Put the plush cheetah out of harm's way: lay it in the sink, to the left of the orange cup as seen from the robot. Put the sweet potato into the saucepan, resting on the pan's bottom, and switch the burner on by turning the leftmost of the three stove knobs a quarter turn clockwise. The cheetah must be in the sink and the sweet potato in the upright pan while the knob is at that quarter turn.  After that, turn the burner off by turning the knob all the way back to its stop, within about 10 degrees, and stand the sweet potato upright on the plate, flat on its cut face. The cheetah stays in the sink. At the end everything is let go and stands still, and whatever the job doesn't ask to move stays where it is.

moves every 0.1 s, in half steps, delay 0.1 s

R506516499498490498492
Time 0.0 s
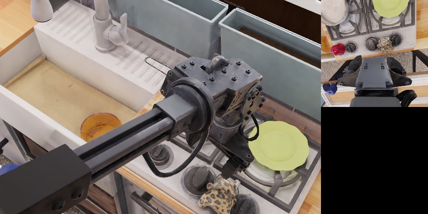C554 R519618317495600506431493572056

R515530492496480496492
R521544490496478496489
R521548488494482497493
R517542488494486499500
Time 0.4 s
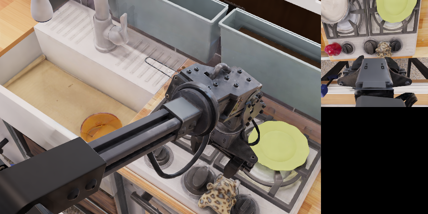C554 R521623317497600505422495563044

R515532488496490500500
R515526488496492498500
R513522491496492498500
R511518491498494498500
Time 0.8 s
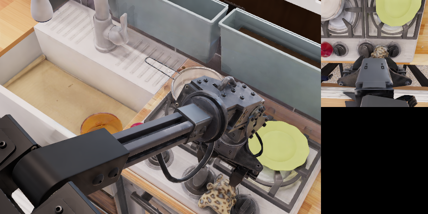C554 R524629317498600503417497556042

R509516489498494498500
R509516489496494498500
R509516491496494498500
R509516491496494500500
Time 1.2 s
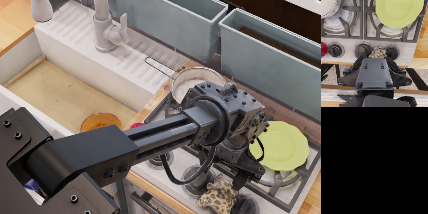C554 R525632317499600502415498553042

R507512491
R507506491
R505502491
R505502491
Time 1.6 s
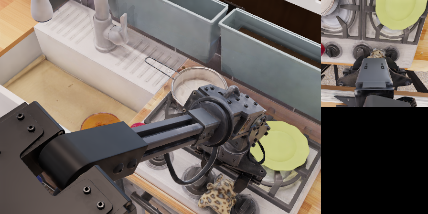C554 R526634316499600501414498551042

R505502491
R503502492
R504500496
hold
hold
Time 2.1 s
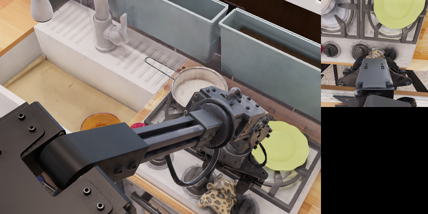C554 R526634316499600501414499551042

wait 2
R502510500
R502520498
R500524496
R498522498
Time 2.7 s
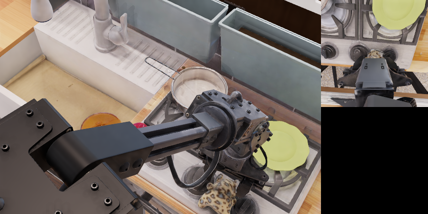C554 R527636315500600501414499551042

R498518498
R500516498
R500512500
R498512500
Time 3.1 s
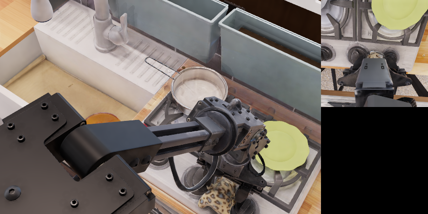C554 R527640315500600501414499551042

R498514498
R498514500
R498508500
hold
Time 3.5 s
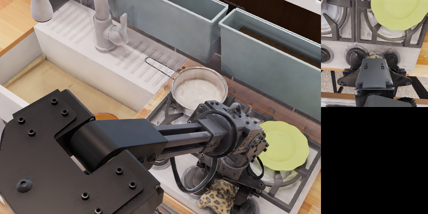C554 R527642315500600501414499551042

R498502500500500500495
R498502500500500500495
R498502498500500500492
R498502500500500500492
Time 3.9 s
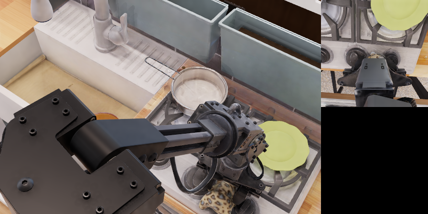C554 R527642315500600501414499551037

R500502500500500500492
R500500500500500500492
R500500500500500500492
R500502500500500500492
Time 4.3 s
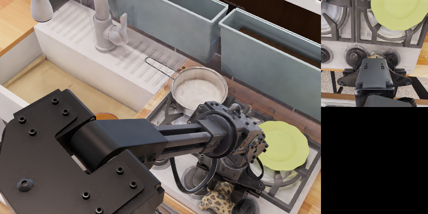C554 R527642315500600501414500551029

R498502500500498500492
R498502500500498500495
R498502500500500500495
R500500500500500500506
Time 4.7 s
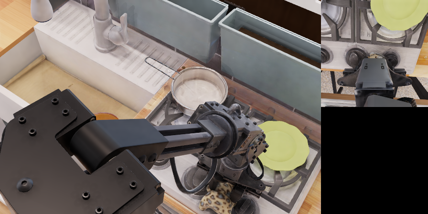C554 R527642315500600501414500551026

hold
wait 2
R500484500
R500466502
R499438510
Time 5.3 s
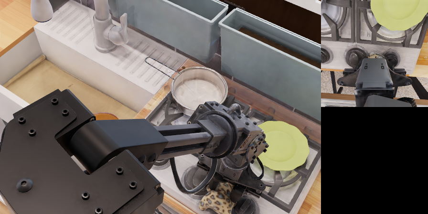C554 R527642315500600501414499551026

R497418514
R483426530504496496500
R460444542502494498500
R448454545502492500500
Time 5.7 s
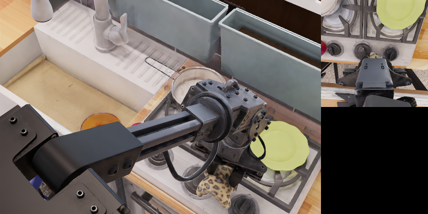C554 R524631318498600500413499550026

R446468546504494498500
R442482546502494498500
R438490546502492500500
R459490532
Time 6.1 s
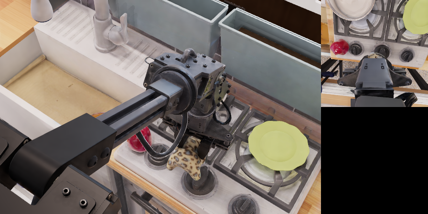C554 R513628326499600500411499546026

R459490532500496500500
R448490541500496500500
R436494547500492500500
R457494528
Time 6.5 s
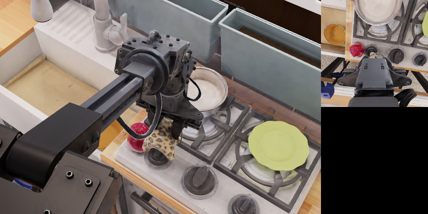C554 R503627334499600502410498543026

R459494528498496500500
R450494539500496500500
R436496545500492500500
R457494530
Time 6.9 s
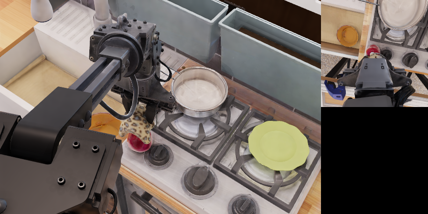C554 R494627341499600502408498539026

R457496530498496500500
R449496537498496500500
R438500542498492500500
R457498528
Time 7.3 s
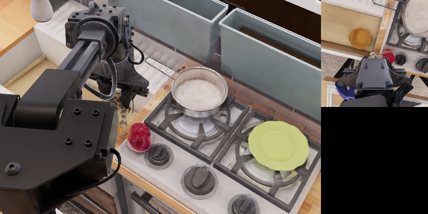C554 R484628348499600501407498536026

R462510526498496498500
R457522534500498498500
R448532539500494500500
R463518528
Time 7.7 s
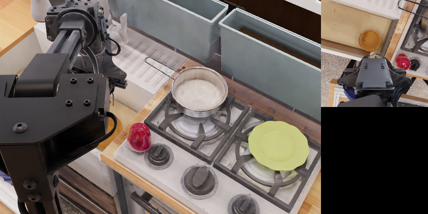C554 R476632354499600499405500533026

R473526527502498500500
R469540531504498500500
R463552534502496500500
R472534523
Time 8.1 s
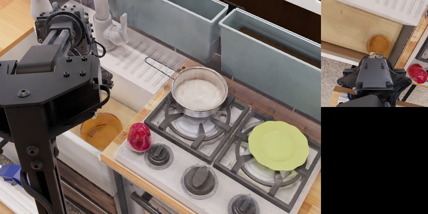C554 R470640359499600499404500529026

R474532525502498502500
R471542531
R463554534502498500500
R472534523
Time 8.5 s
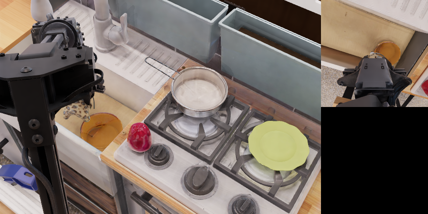C554 R465649364499600499404500527026

R478534520
R480536524
R482538522
R483530516
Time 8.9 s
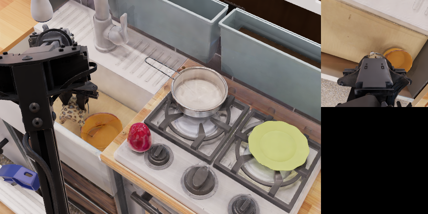C554 R461658367500600498404500526026

R487514513
R491512511
R493512511
R495512511
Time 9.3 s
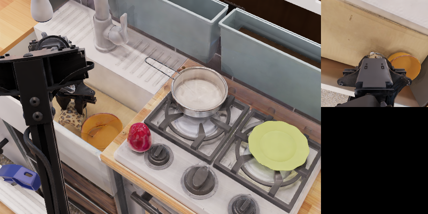C554 R460663368500600498403500526026

R493510511
R493506511
R493506511
R493506511
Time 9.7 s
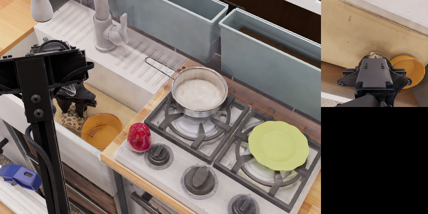C554 R459667369500600498403500526026

R493502511
R495496509
R497494506
R495492509
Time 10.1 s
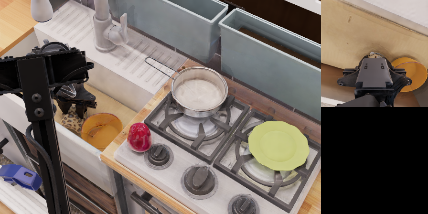C554 R459668369500600498403500526026

R495494507
R495494507
R497496506
R498496504
R498496502
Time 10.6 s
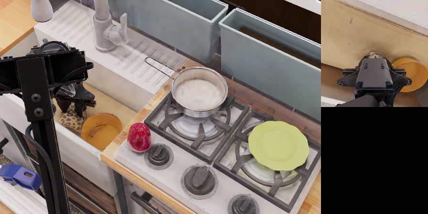C554 R459668370499600499404500527026

hold
hold
R500500500500500500530
R500500500500500500530
R500498500500500500519
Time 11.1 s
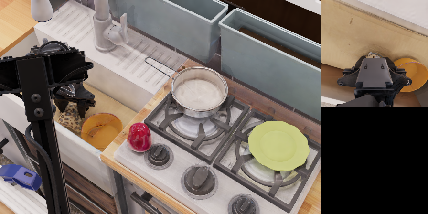C554 R459668370499600499404500527044

hold
hold
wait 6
R502486500
R504474498
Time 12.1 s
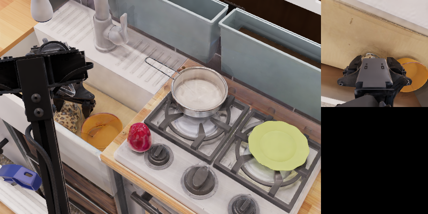C554 R459668370499600499404500527055

R509454493498496500500
R515438490500492500500
R528426479500480500500
R535420470498468500500
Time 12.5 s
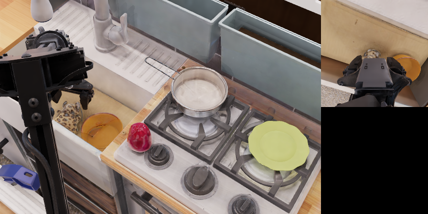C554 R459659370499600502402499522055

R543418466498464500500
R549420463500466500500
R550424461498466500500
R550426459498466500500
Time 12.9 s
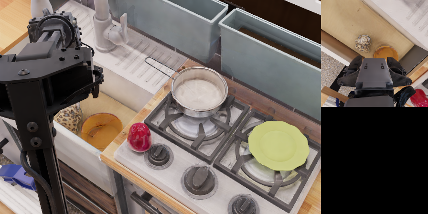C554 R466643363499600501400499494055

R552440457500470500500
R552454453498472500500
R542468460498478500500
R544480457498480500500
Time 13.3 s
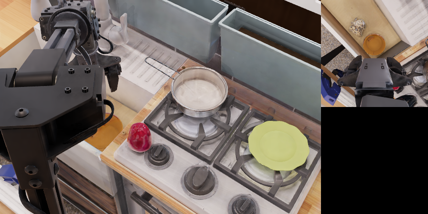C554 R475633356499600502404500471055

R551490449498474500500
R546494455498480500500
R540498460498482500500
R535502466500480500500
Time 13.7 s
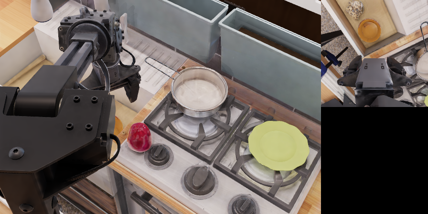C554 R483631347499600499411499455055

R531502471500484500500
R526500477500488500500
R519500484500492500500
R517502488
